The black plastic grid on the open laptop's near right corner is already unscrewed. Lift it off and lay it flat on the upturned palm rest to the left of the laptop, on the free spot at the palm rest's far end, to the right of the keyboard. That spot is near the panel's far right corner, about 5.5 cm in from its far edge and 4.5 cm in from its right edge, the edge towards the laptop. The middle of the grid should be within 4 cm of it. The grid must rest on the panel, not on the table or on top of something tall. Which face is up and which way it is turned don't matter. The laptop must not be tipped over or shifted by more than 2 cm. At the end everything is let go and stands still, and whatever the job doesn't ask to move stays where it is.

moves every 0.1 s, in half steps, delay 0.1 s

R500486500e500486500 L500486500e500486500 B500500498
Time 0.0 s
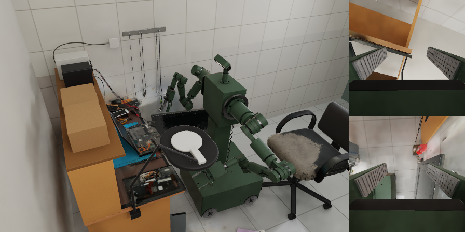C534 R477827753471595492468498595086e520813775 L528824536412534466544529415087e637768503 E500543

R500472500e500472500 L500472500e500472500
R498466499e512464502 L500470500e501464503
R500464500e514460503 L500464500e501460503
R500464500e506462500 L500462500e500462500
R498466499e515462501 L502468501e501460503
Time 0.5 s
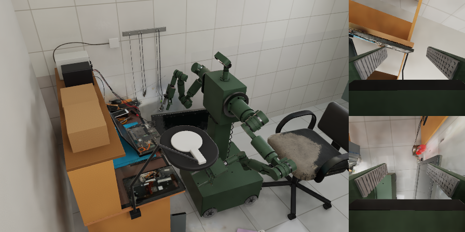C534 R477820754471595492468498595086e518807775 L527817535412534466544529415086e637762503 E500543

R502464501e516460501 L500464500e501458503
R502464501e508460501 L500462500e499460502
R501464498e502462501 L500462500e500464500
R496464499e512462502 L499468502e501462503
R500478500e512474502 L500478500e501474503
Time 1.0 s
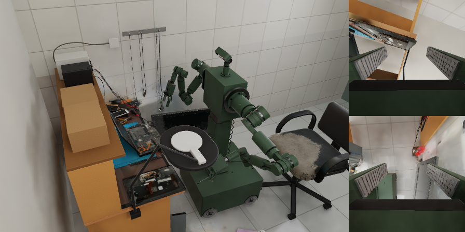C534 R477812754471595492468498595086e518799775 L528809536412534466544529415086e637754503 E500543

R502492501e506490500 L500490500e500488500
Re503498499 Le500498500
Re503498499 Le500498500
Re502498501 Le500498500
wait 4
R486496480498516495500
R473492461493534489500
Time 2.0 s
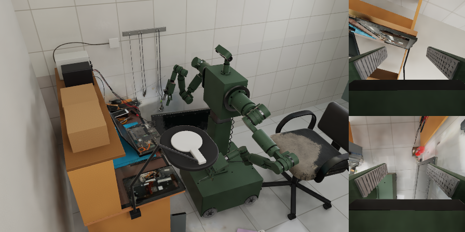C534 R476810753473596493473499596086e518795772 L527807536412534467543529415086e637752503 E500543

R464488439488548485500
R456486424487558481500e454464419
R456486417487560481500e458458418
R458486418487562481500
R463486416486562480500
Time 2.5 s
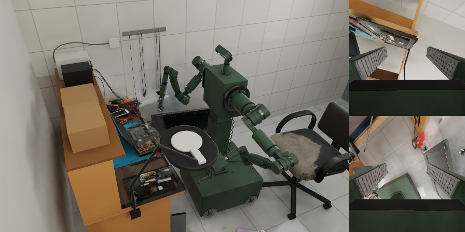C534 R466807736484599494523509597086e509788754 L527807536412534467543529415086e636752503 E500543

R464486414486560480500
R466488414488560479500
R466490412488562479500
R469492411486562480500
R470492414486560480500
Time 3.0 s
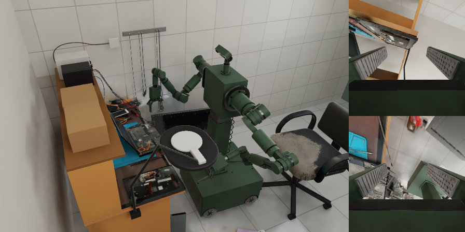C534 R456805713498599487576510565086e504776735 L527807536412534467543529415086e637752503 E500543

R470496414487560481500
R471500412487562481500
R480504434491544484500
R486506459493526489500e490492503
R494504481497514497500e492500512
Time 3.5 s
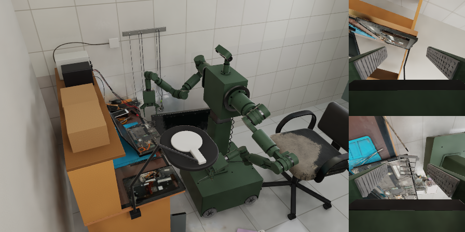C534 R449805692504597474599500517086e503767726 L527807536412534467543529415086e637752503 E500543

hold
hold
hold
hold
R506514489500500500495
R512528477501500498495
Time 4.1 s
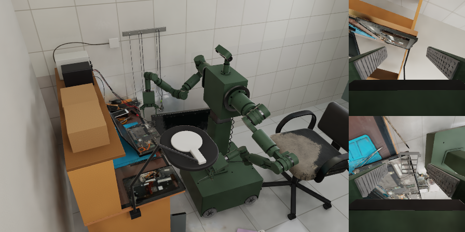C534 R449806691504597475599500515086e503768727 L527807536412534467543529415086e637752503 E500543

R514542477501500498495
R510550482500500500493
R507538492500500500493e507522517
R503522499501498498494e497514520
R499510504500500500493
